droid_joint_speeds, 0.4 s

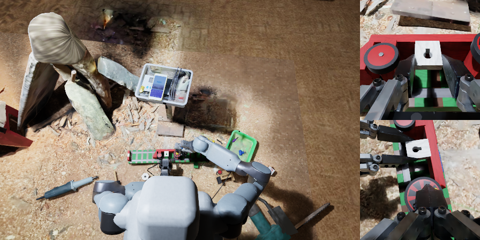R joints -22 53 -46 89 17 -33 -36, 396 7 144, 6 50 -86, 100 -8 2, 0. L joints 46 -61 61 -90 -52 -22 -71, 378 78 105, 85 4 -52, 5 -100 0, 32. Camera 25 -30 1568, 40 1 -92, 3 -100 0

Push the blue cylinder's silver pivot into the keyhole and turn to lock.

[0.05, -0.02, -0.07, 0.00, 0.06, 0.01, 0.04, 1.00, 0.00, 0.01, 0.00, -0.01, 0.00, 0.00, 0.01, 0.53]
